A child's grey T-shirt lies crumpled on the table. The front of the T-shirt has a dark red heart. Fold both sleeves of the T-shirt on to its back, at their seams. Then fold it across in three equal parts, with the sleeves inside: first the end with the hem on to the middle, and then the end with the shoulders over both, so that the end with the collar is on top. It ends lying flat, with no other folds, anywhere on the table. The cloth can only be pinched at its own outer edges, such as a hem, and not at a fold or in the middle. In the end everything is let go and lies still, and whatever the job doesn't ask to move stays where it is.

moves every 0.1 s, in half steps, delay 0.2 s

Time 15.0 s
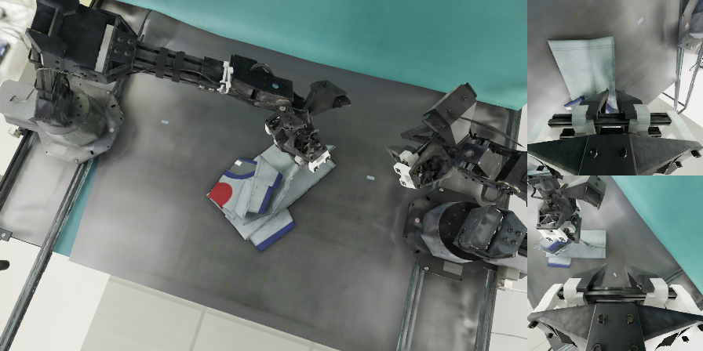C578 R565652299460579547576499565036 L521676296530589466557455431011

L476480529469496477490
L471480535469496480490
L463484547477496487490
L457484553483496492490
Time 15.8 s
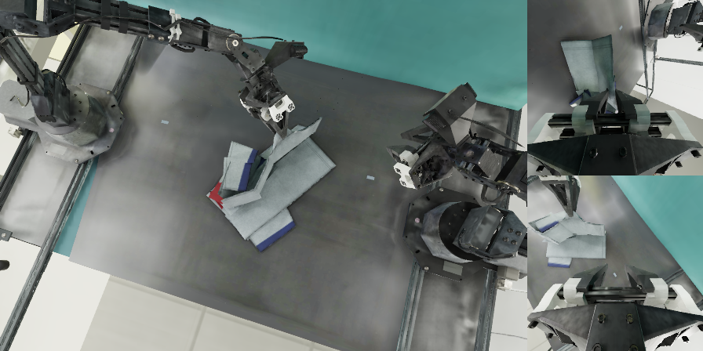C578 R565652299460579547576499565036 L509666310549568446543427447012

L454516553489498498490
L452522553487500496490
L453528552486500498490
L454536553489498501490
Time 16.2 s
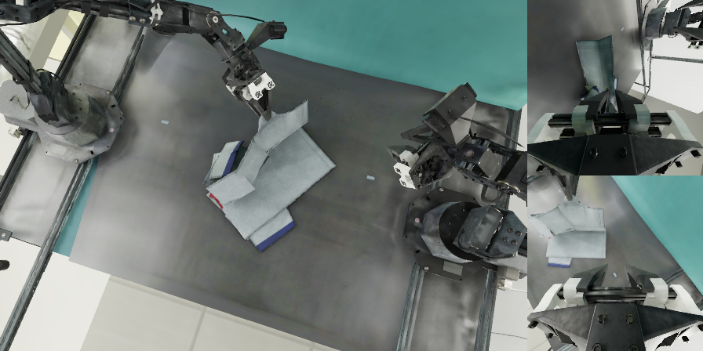C578 R565652299460579547576499565036 L500665319552564443539423450012

L453542552490498502490
L455544546490500502490
L457552545493500505490
L458562543495498506490
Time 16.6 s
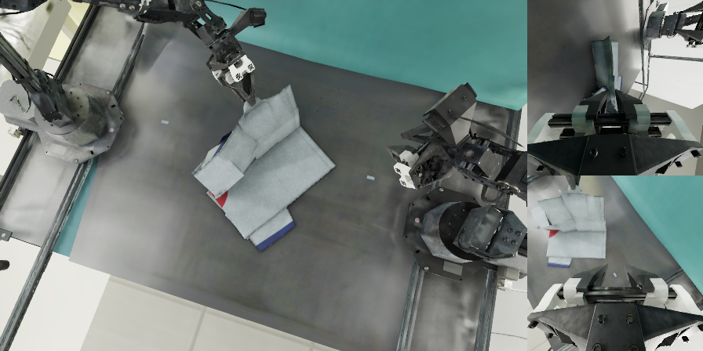C578 R565652299460579547576499565036 L492669329554560441537420452012

L459568539496500507490
L466572531493500507490
L473572524492500509490
L477568517492500509490
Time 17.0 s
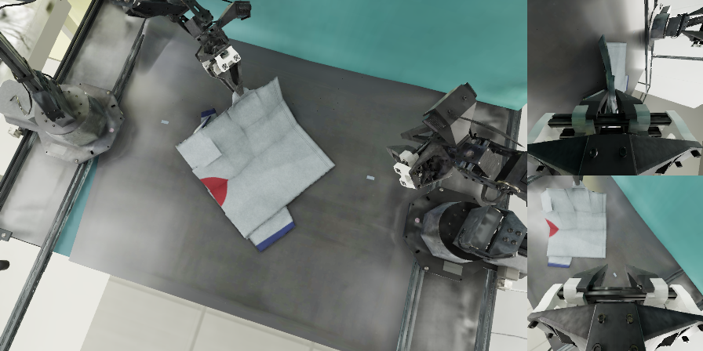C578 R565652299460579547576499565036 L486675337554561442537421451012

L479560511490500508490
L483554506492500506490
L486546501492498506490
L489542498492500506490
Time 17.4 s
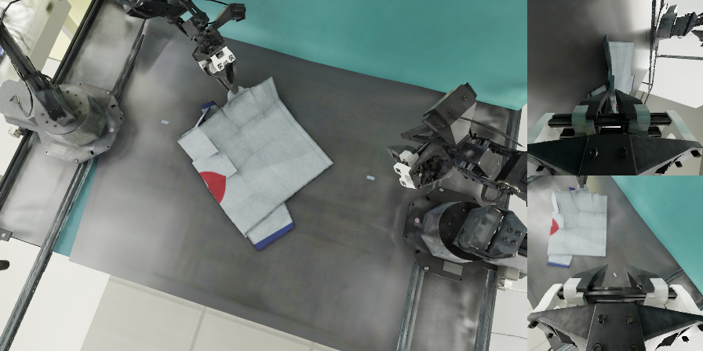C578 R565652299460579547576499565036 L483681341554561442537421451012

L490540499492500506490
L489542501490500505490
L489540501490498505490
L487542499490498508490
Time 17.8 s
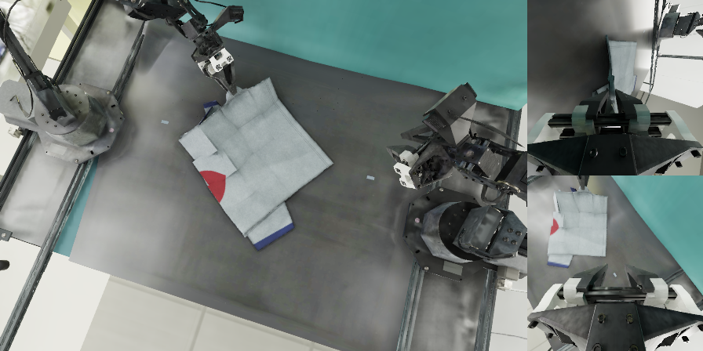C578 R565652299460579547576499565036 L482684342554561442537421451012

L489540498490500508490
L490534496492500506490
L491530495492500506490
L494526492492500506490
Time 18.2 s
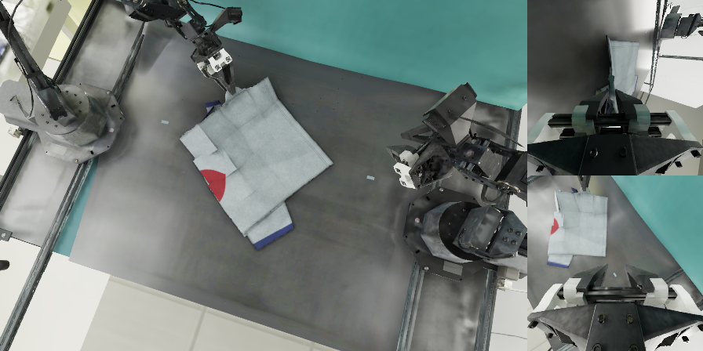C578 R565652299460579547576499565036 L481686343554561442537421452012

L494526492492500506490
L494526492492500506490
L494526492492500506490
L495518493494500503490
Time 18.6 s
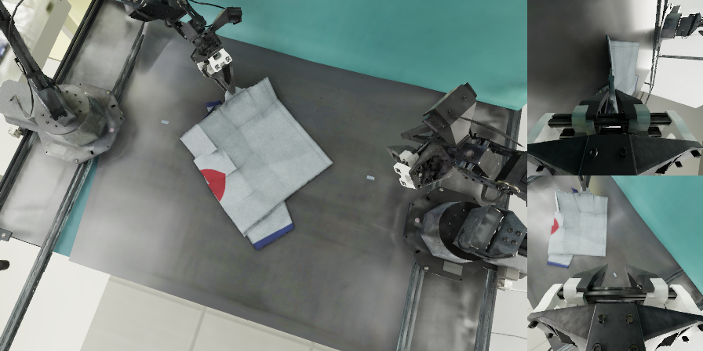C578 R565652299460579547576499565036 L481687343554561441538420453012

L496510496
L497506497
hold
hold
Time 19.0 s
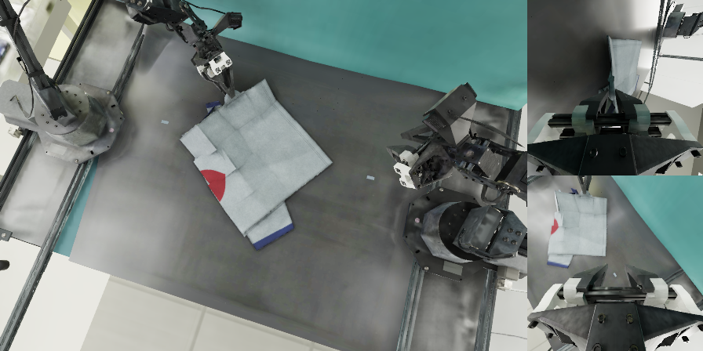C578 R565652299460579547576499565036 L480689342553560440539420454012

hold
hold
R494506503498502496500 L500500500500500500514
R487514505 L500500500500500500508
R475528507497500492500 L497492506500500500518
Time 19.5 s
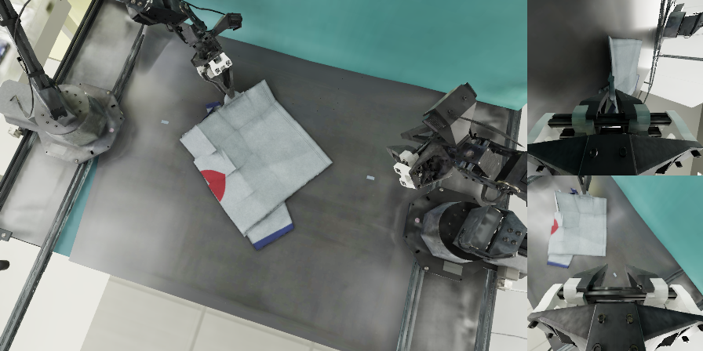C578 R565652300461579547576499565036 L480689342553560440539420455013

R467538510498500490500 L495484509500500500512
R461548510497500489500 L487460518501500499507
R460548512498500487500 L484434526504502498500
R461550510496502486500 L493438526511510494500
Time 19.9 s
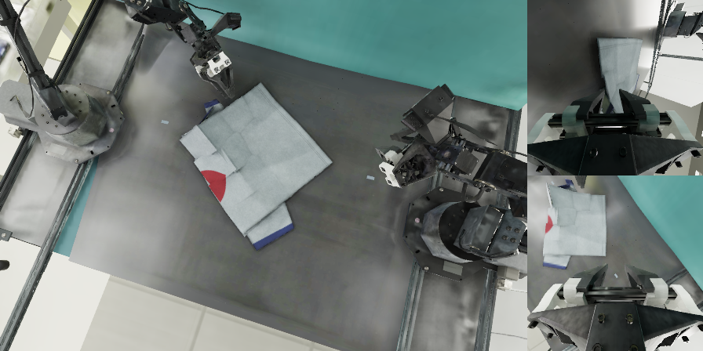C578 R560659301466582545577497564036 L479688343552560439540420455031

R460548512498502487500 L504454522519518491500
R457544512498500487500 L516474515525526487500
R458544513498500487500 L524486509528530485500
R458544513497502489500 L531492504532532483500
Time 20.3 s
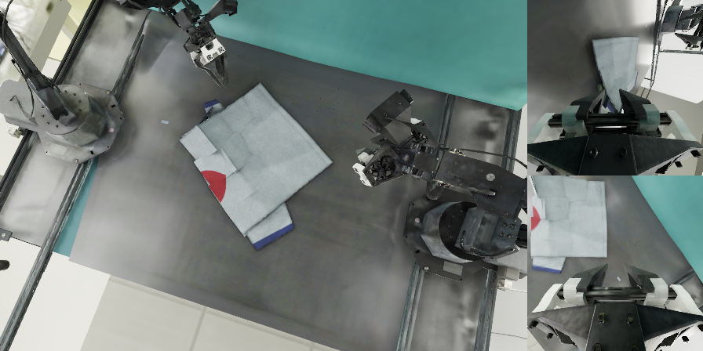C578 R553669302474586543577492563036 L477681347549563440533423446031

R458544513498502490500 L533498500530532484500
R458546513499500489500 L533502500529532486500
R458546513498500487500 L533504500529532486500
R458542513497502489500 L531504501529532486500
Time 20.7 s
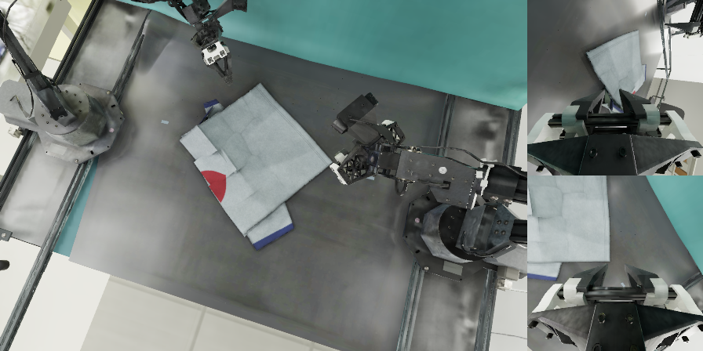C578 R546678304481589541577487562036 L481681348543569442515431429031

R460542512497502489500 L531504501529532486500
R467530510498500493500 L533502503529532486500
R475522507500500494500 L534502501531532487500
R486508506 L536500503530532484500
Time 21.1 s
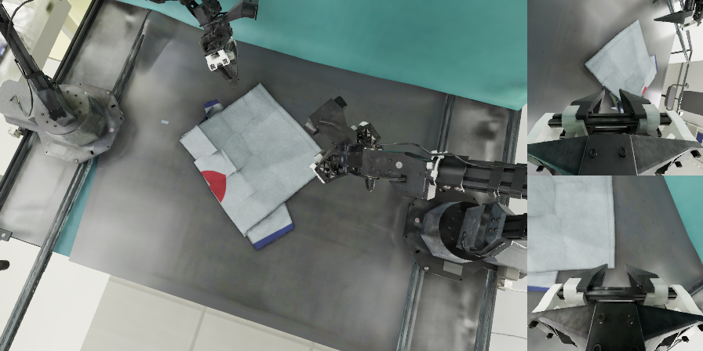C578 R539687306489592539576483563036 L484683348538575446495443418031

R493498502 L536502503530532484500
R499492501 L534502501530532484500
R499490501 L536500503530530484500
R499490501 L535498500530530484500
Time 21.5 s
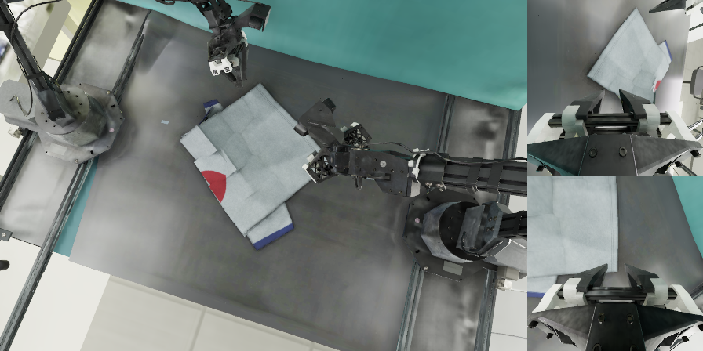C578 R538689307490592538576482563036 L488685349534581452474459412031

R499490501 L537498501530530484500
R499492501 L537498501530532484500
R499492501 L537498504530532484500
R499494501 L537498504528530485500
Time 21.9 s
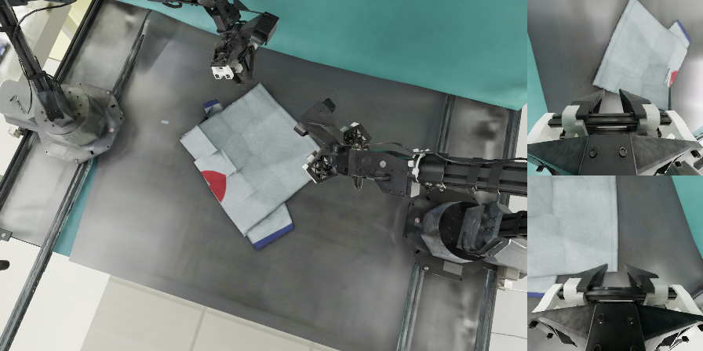C578 R538689307491592538576482562036 L492686349532586460455477414031

R500494500 L538498502529530483500
R500496500 L537498501529530483500
L535496500526528486500
L533494500521520489500
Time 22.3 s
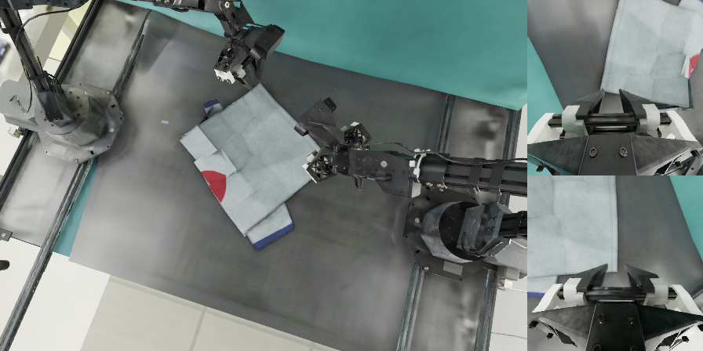C578 R538688307490592539576482562036 L496688350532589468438495422031

L530492500519518488500
L531492501521518486500
L531492499519518488500
L528492499515516489500
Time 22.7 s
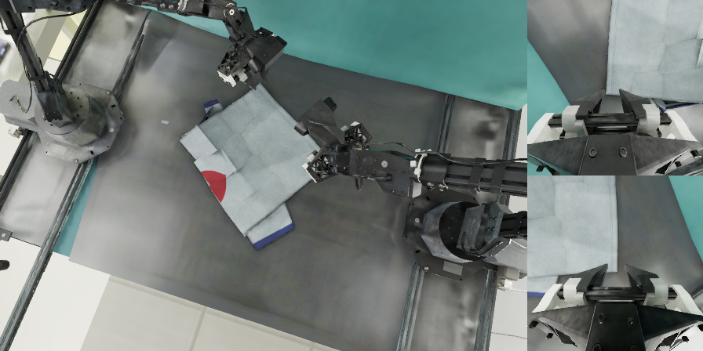C578 R538688307490592539576482562036 L498689351533591475428506431031

L527492497514514491500
L523490499510508492500
L520488496507504493500
L520486496504502493500
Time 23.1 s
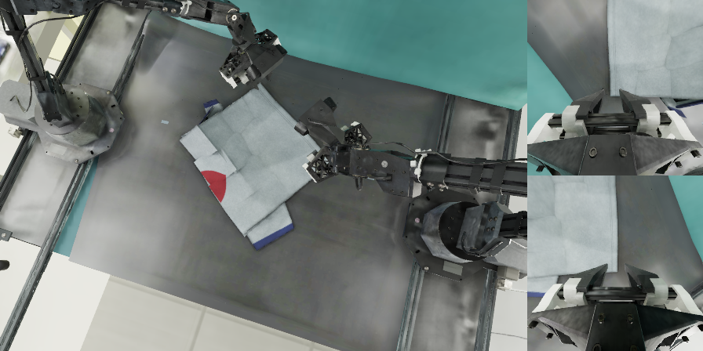C578 R538688307490591539576482562036 L500690351533592478423513437031

L517486496503502494500
L515488495
L514488496
L513490495
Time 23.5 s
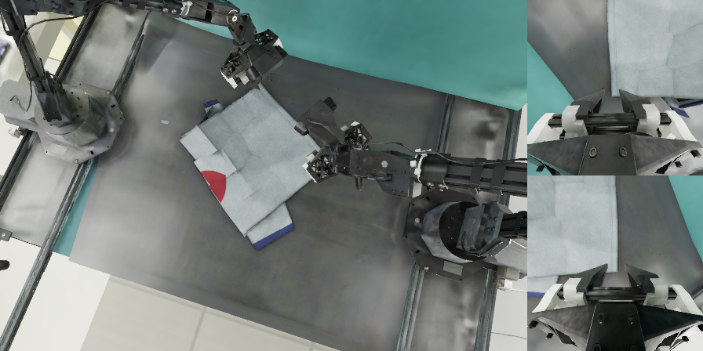C578 R538688307490591539576482562036 L501689351534592479423514438031

L510490498
L507494498
L503496500
L501496501
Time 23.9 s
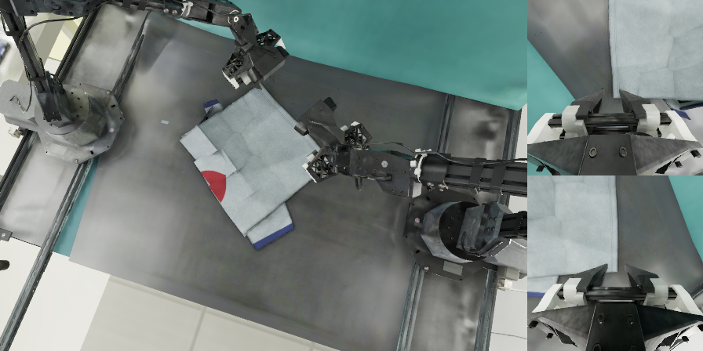C578 R538688307490591539576482562036 L502688351535591479422516439031

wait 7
R503520503 L500516500500498500500
R505538507500502500500 L501532501
R506542508 L499534501
R506544508 L494546497499498504500
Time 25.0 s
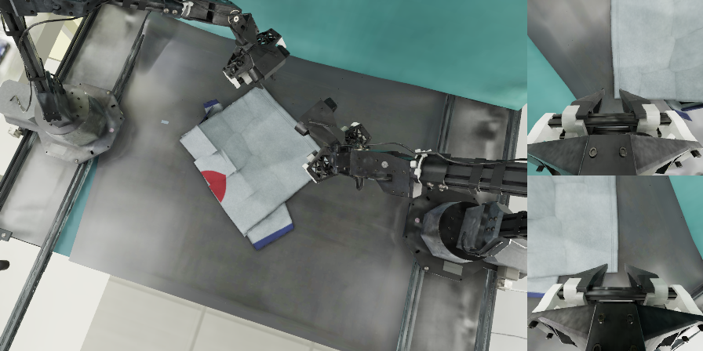C578 R537690307489591539577483562036 L504688351537591480424518438031

R506544511 L490550496
R509542514 L491550495
R510540512 L490544493
R509536511500504497500 L490542496
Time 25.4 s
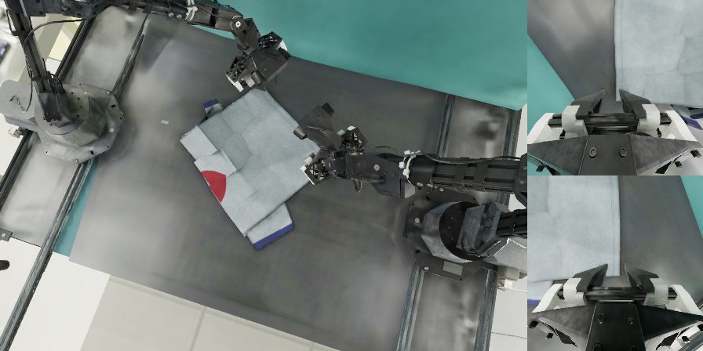C578 R537696308488591539576483562036 L504693352538590481425518437031

R508528510 L488534495
R509528508 L488536495
R509532508 L490538493
R510532509 L488540495
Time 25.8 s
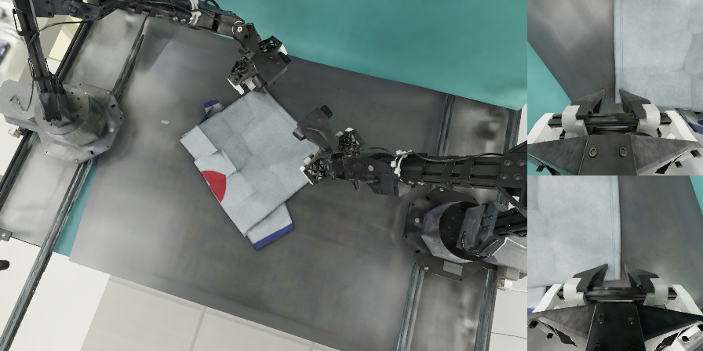C578 R537700308488591540577483561036 L505696352538590481425518436031

R510526504 L488536495
R513518501497502494500 L490532493
R515514498495502493500 L490526493
R515510495497502494500 L490524493
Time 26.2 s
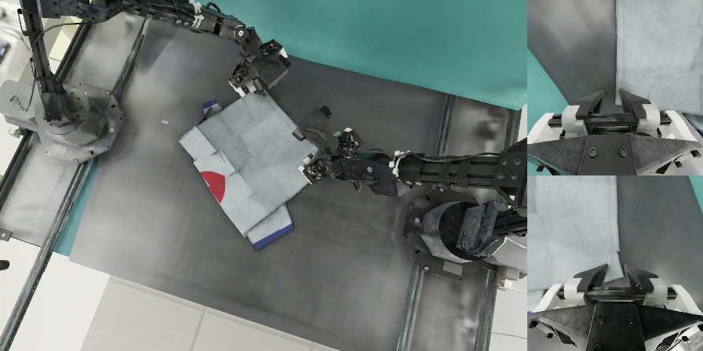C578 R536700309487590541577483561035 L505699351538590481425518436031

R515510495497502494500 L491524495
R517510496497502494500 L491522495
R515510498497502494500 L490522496
R513512498498500493500 L490522496
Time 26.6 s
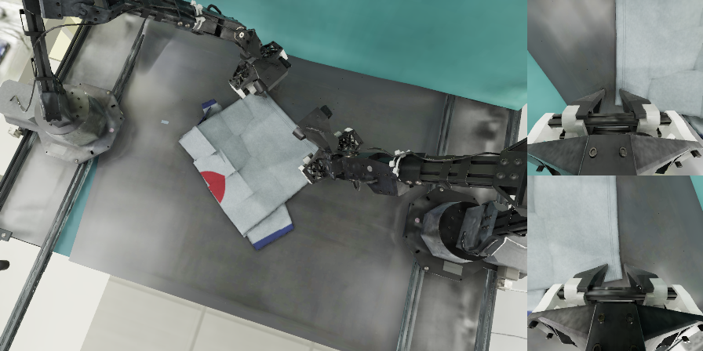C578 R536700309487591540578484561035 L505700351538590481425518436031

R513512498498500493500 L490524496
R514512499 L490524496
R514512499 L490522496
R511512499 L486520498
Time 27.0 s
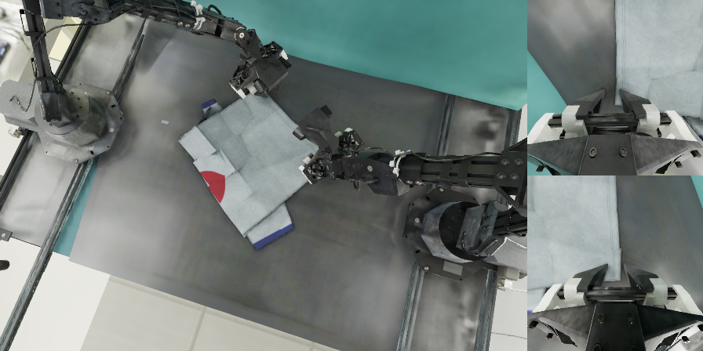C578 R537700309487591540577484561035 L506700351538590481425518436031

R511512499 L486518498
R500500500500500500500 L500500500500500500500
R500500500
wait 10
R506500497 L492500500
R508498497 L486498501
R511496497 L482496502
R511496497 L479494502
R507496498 L485494502
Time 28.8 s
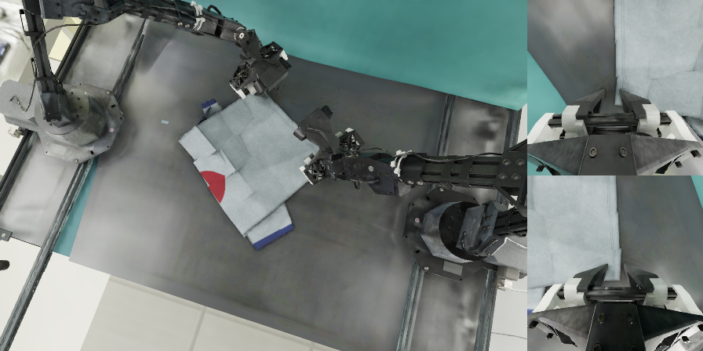C578 R538700308488591540577484561035 L505700351538590481425519437031

R504496498 L487494505
R503496500500500500487 L490494505500498500491
R500494500500500500487 L492494503500498500491
R499494501501500499493 L492494503500498500495
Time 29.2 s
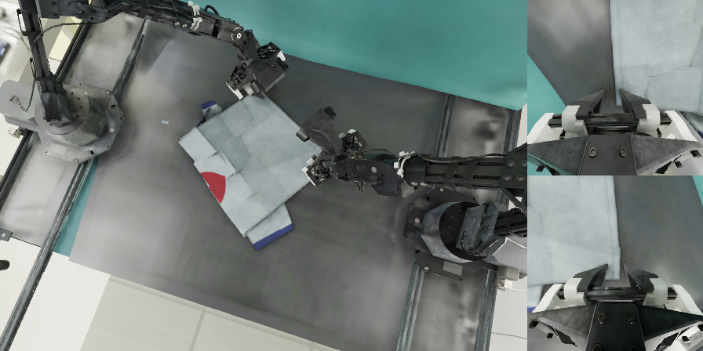C578 R539700308488591539578484561030 L504700350538590480424518437028

R497494503 L496492504
R496494504 L496494504
R494494503 L500492506
R496496502500498503477 L500494503499500499477
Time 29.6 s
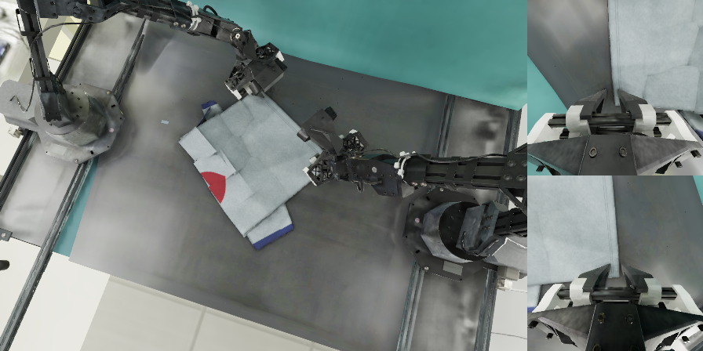C578 R540700308489591539578483561023 L503700350538591480424518437023

R493496502500498503477 L500494503499500499477
R497498503501500501489 L501496501500500500489
R499500501500500500489 L500498500500500500489
R497500500500500500489 L501500499500500500489
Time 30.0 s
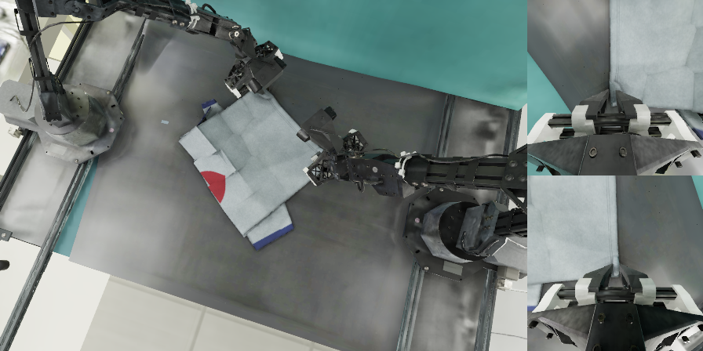C578 R539700308488591539577483562012 L502699351538590480425518437012

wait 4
R502484507497496503490 L494482500497496503490
R503466511495490506490 L487466502493492505490
R507430525491484513490 L476432503490484508490
R506402535490480517490 L465410506488476510490
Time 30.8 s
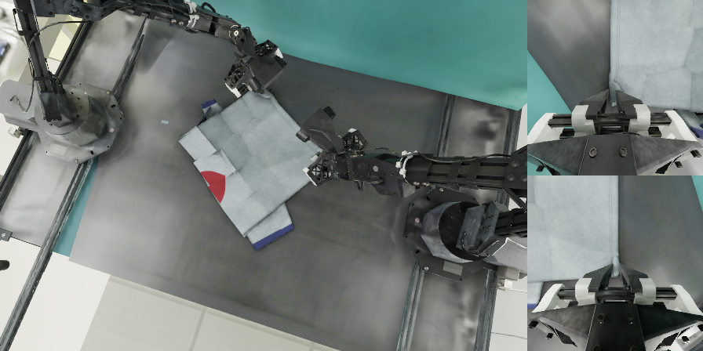C578 R539697308486592538574484565012 L502697350537591479426515435012

R505388545494480513490 L459394506495474506490
R504384547500478506490 L456392504503472500490
R502384548507474498490 L457392499511472494490
R501384550510472495490 L459392498515472492490
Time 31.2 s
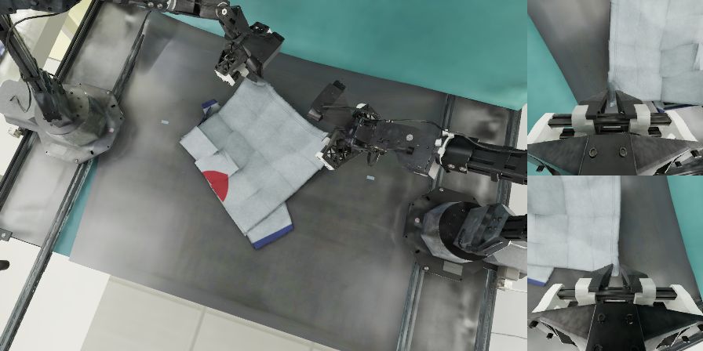C578 R540679315476592532562489578012 L496679351538591482439510422012

R502382551512474492490 L466394493518476492490
R504380552515476492490 L470394494521478492490
R505378548521480492490 L477394498524482492490
R504374547524484492490 L486394504527484492490
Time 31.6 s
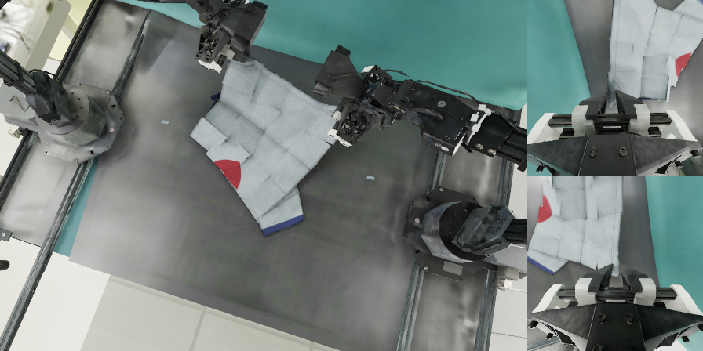C578 R541659324476591534545479587012 L489658352545589499456522413012

R504374547527486492490 L496388510529486492490
R505372545528488493490 L501382511531488490490
R505372545529488492490 L502380513531488490490
R506372546529488492490 L504380514532488491490
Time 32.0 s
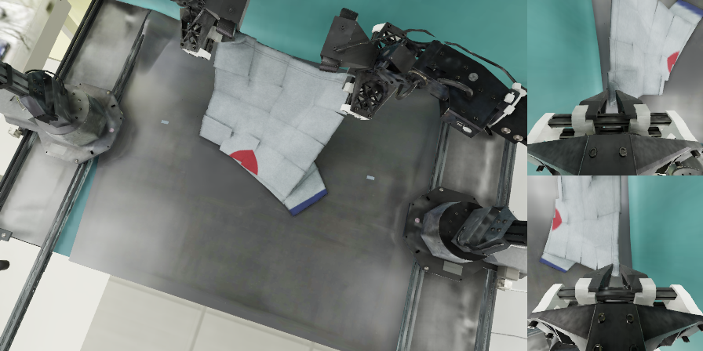C578 R541638331477586545533464587012 L485638353549585518467537413012

R508378548531492490490 L510382522535490488490
R511384550533494490490 L513386531538494488490
R513392555536498490490 L519390542540496488490
R513396557539500490490 L524392548543498488490
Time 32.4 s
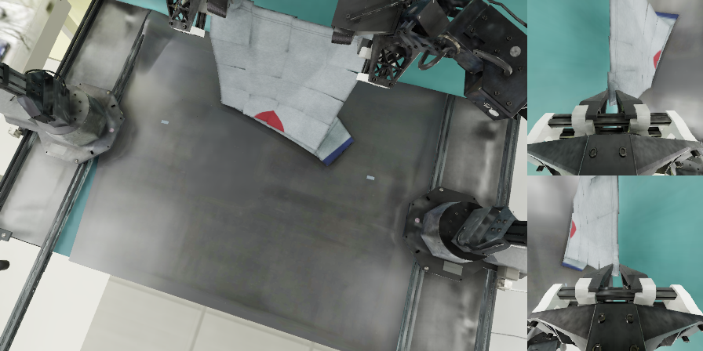C578 R542616338479578559524445580012 L485617356552577537476555420012

R509394549536502490490 L523392543539500490490
R505390537531502490490 L524390533535500491490
R501384523522500493490 L522390517527500494490
R493384510518498495490 L520388508521502498490
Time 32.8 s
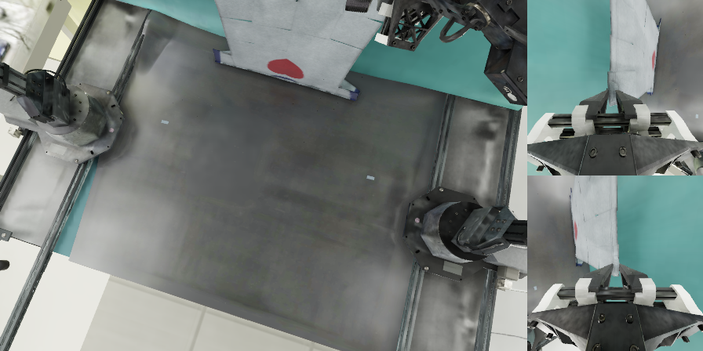C578 R546596347484564575520428566012 L486597363557562553482573434012

R492406506513500498490 L519412503514500499490
R490432502508500497490 L519438503511500499490
R492466503 L518472501507500501490
R492488503 L518494501506500503490
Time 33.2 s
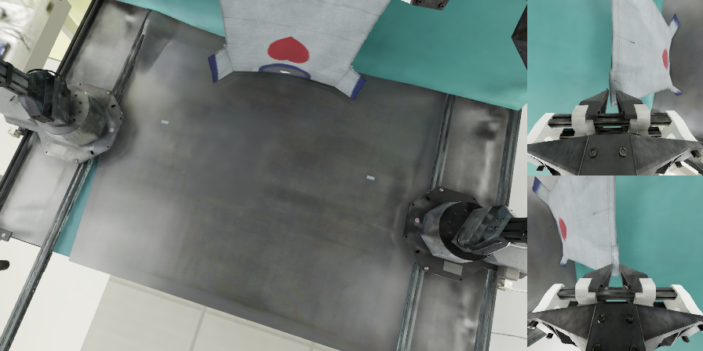C578 R546578348485558580518422559012 L486579364559556558484579441012

R492500503 L521506500
R492502503 L521508500
R492502503 L520508502
R492502503 L518508501
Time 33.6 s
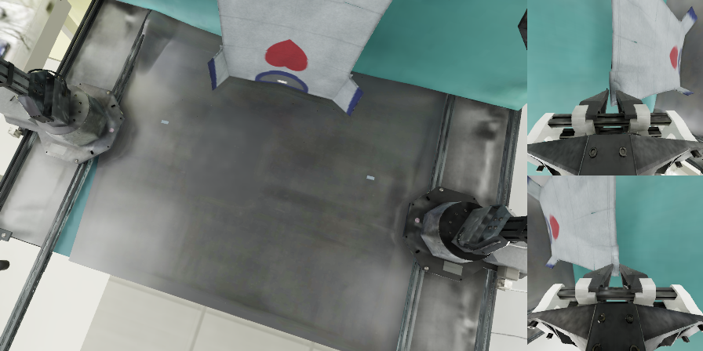C578 R546577348486557581517421559012 L486577364559555559484580442012

R493502502 L514506499
R496502502 L508504500
R496500502 L504500501
hold
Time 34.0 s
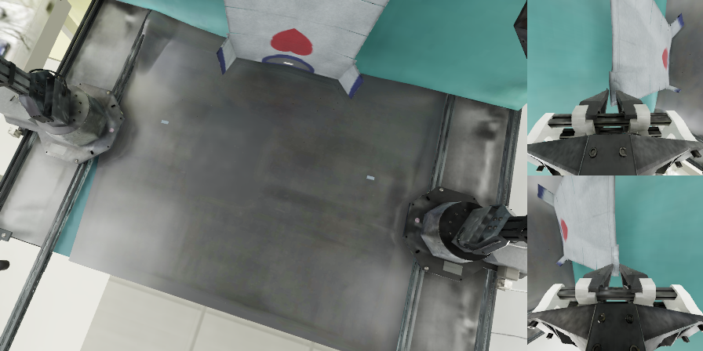C578 R545577348486557581517421559012 L488578364558555560483580443012

hold
hold
hold
hold
